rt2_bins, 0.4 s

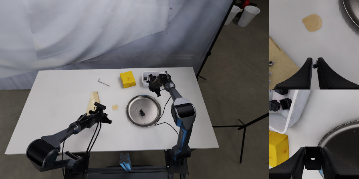R 455 -196 125, 32 24 -92, -87 -31 -38, 24. L 276 135 94, 48 -29 -83, -51 -86 1, 8. Camera -117 -44 1026, 53 -3 -85, -6 -100 0

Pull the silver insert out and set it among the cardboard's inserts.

0 162 98 122 114 113 111 255 130 147 119 146 158 143 255
